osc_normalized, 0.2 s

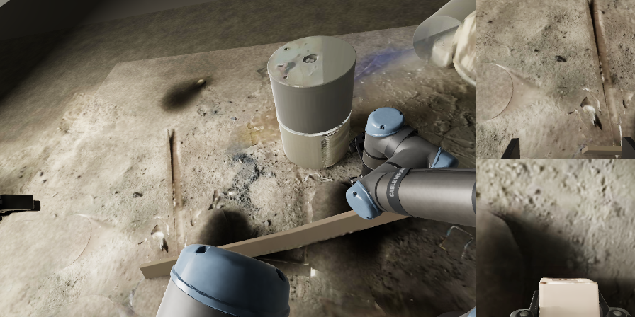R 413 -289 37, 0 -2 -100, -3 -100 2, 47. L 369 525 442, 47 2 -88, -1 -100 -3, 88. Camera -2 0 848, 65 9 -76, -15 -96 -24

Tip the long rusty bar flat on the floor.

[-0.061, -0.001, 0.086, -0.003, 0.005, -0.013, 0.32, 0.000, 0.000, 0.000, 0.000, 0.000, 0.000, -1.00]
